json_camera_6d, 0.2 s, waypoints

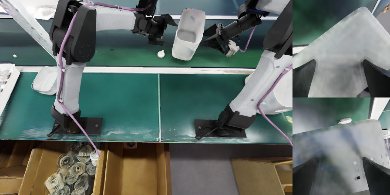R 278 -286 601, -65 24 72, -28 81 -52, 79. L 130 -317 616, 73 -7 68, 20 -93 -31, 81. Camera 567, -1 -39 -92
{"right": {"position": [0.278, -0.286, 0.601], "rotation": [0.705, 0.537, 0.463, -0.277, 0.810, -0.517], "gripper": 0.079}, "left": {"position": [0.130, -0.317, 0.616], "rotation": [-0.655, -0.361, 0.664, 0.196, -0.930, -0.312], "gripper": 0.081}}

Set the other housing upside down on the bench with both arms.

{"right": {"position": [0.254, -0.293, 0.555], "rotation": [0.636, 0.476, 0.607, -0.228, 0.868, -0.441], "gripper": 0.080}, "left": {"position": [0.154, -0.294, 0.567], "rotation": [-0.486, -0.446, 0.752, 0.213, -0.895, -0.393], "gripper": 0.080}}
